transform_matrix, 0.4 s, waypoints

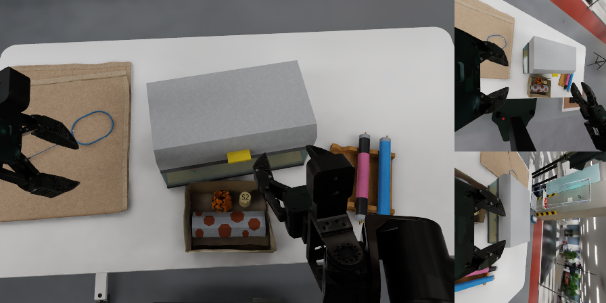R 423 -96 221, 88 13 -47, 15 -99 0, 70. L 403 256 226, 6 -50 -87, -99 -16 2, 63. Camera 152 5 824, 41 0 -91, -2 -100 -1
right matrix: 0.461 0.148 0.875 0.423 0.071 -0.989 0.130 -0.096 0.885 0.002 -0.466 0.221; gripper: 0.070
left matrix: 0.152 -0.986 0.063 0.403 -0.853 -0.163 -0.495 0.256 0.499 0.021 -0.866 0.226; gripper: 0.063

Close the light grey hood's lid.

right matrix: 0.454 0.151 0.878 0.422 0.066 -0.989 0.136 -0.099 0.889 -0.003 -0.459 0.224
left matrix: 0.145 -0.987 0.062 0.403 -0.851 -0.156 -0.501 0.256 0.504 0.019 -0.863 0.226; gripper: 0.065
